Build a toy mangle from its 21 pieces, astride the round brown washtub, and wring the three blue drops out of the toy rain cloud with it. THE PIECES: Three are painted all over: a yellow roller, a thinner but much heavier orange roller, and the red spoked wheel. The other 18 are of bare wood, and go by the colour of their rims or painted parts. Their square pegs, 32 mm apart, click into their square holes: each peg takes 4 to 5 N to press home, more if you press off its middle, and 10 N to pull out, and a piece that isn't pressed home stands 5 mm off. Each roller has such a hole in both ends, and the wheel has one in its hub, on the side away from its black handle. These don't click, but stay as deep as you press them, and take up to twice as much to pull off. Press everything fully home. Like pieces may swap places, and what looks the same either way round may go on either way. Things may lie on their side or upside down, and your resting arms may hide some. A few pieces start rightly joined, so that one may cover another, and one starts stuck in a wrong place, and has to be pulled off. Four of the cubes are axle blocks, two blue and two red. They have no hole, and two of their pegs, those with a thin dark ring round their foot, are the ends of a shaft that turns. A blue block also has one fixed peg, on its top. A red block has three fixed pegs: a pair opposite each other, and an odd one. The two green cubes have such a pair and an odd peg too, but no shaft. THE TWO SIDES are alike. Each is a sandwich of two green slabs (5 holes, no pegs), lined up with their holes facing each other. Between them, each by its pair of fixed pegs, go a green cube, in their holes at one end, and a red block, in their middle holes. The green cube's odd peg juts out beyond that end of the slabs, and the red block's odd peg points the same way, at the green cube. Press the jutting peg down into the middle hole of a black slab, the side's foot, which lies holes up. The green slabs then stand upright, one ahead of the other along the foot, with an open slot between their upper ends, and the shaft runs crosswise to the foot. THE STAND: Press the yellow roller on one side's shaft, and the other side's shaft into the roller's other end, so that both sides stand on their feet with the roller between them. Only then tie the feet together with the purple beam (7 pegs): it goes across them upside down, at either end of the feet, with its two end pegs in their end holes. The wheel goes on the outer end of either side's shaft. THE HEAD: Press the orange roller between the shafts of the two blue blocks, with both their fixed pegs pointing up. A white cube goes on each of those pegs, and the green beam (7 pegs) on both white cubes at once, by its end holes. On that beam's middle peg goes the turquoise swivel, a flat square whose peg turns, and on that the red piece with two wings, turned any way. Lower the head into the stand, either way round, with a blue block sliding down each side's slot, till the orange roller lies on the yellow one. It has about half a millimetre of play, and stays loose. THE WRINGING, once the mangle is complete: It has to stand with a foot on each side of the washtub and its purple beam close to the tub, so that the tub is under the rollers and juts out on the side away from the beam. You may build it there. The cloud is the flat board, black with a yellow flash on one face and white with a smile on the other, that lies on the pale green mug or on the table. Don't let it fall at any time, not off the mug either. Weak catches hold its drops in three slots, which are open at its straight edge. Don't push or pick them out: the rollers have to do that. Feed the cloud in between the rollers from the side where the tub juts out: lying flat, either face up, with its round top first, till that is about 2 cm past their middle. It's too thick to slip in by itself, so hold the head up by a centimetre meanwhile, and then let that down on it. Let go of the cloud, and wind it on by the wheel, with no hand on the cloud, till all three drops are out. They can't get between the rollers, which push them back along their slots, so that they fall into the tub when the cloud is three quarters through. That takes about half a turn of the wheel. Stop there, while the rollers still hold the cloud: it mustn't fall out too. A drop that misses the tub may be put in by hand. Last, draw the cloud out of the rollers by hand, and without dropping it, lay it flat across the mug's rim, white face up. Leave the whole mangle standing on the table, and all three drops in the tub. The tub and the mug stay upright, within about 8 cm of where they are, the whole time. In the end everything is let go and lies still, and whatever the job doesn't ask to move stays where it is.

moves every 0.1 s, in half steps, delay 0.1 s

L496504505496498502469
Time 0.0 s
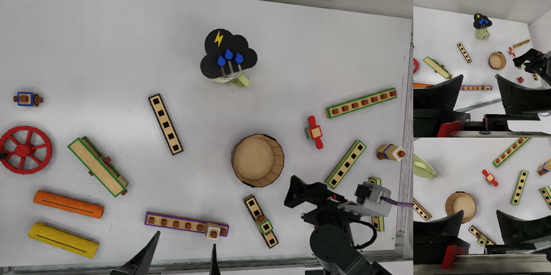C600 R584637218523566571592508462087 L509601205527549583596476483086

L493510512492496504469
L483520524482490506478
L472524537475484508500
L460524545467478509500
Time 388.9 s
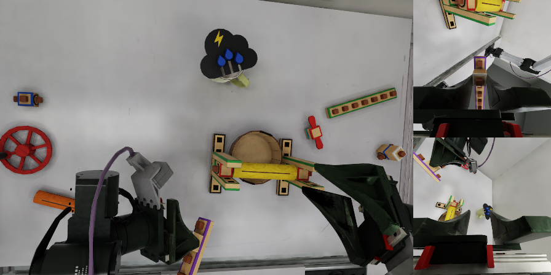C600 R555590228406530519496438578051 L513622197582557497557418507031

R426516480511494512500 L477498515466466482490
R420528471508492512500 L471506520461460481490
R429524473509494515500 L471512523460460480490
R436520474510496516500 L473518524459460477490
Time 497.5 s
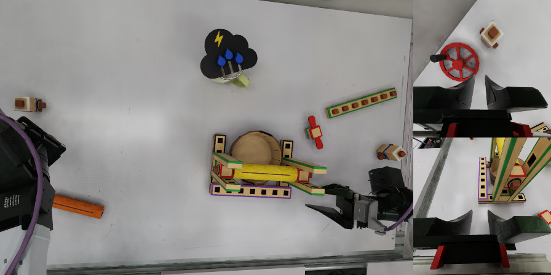C600 R597662200404528505506502600039 L433662240462583541573499569023

L490500500
L494502498
L497502497
L497502497
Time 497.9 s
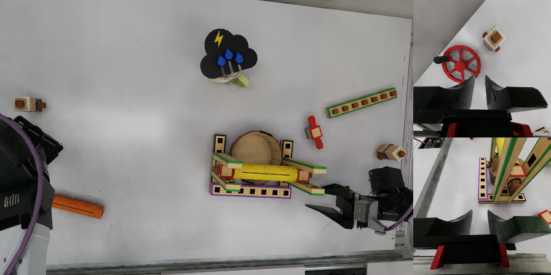C600 R597662200404528505506502600039 L432661241460582541571500570023

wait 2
L496506499
L493512502
L488524505
L485532509
L489530507
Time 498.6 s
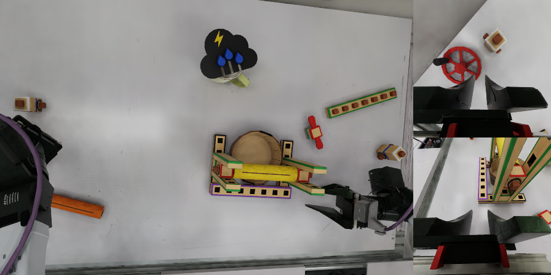C600 R597662200404528505506502600039 L431663241459582541571500571023

L491524508502500501500
L492518509
L491516511
L492518509
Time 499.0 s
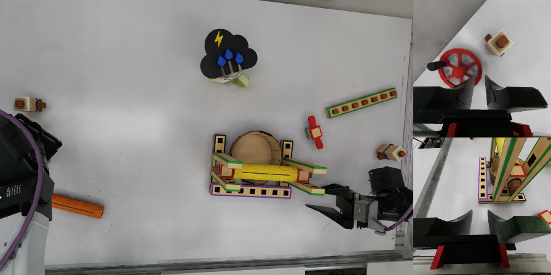C600 R597662200404528505506502600039 L429667242459582540570500571023

L495514506
L496514505
L495514506
L496512505
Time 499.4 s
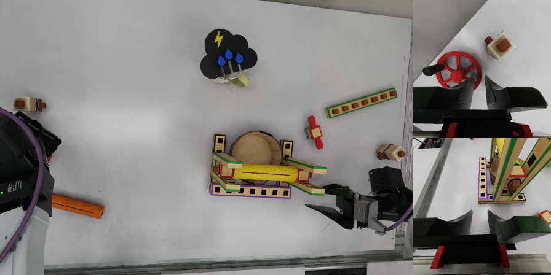C600 R597662200404528505506502600039 L428669243458581541570500572023

L496510502
L499506502
hold
hold
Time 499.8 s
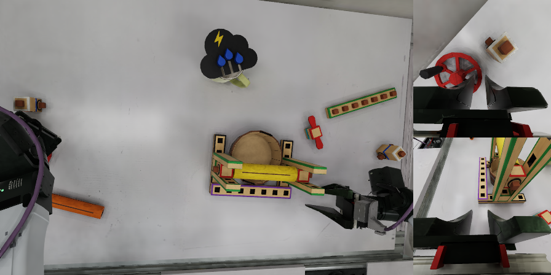C600 R597662200404528505506502600039 L428671244458581541569500572023

hold
hold
L501504498
hold
hold
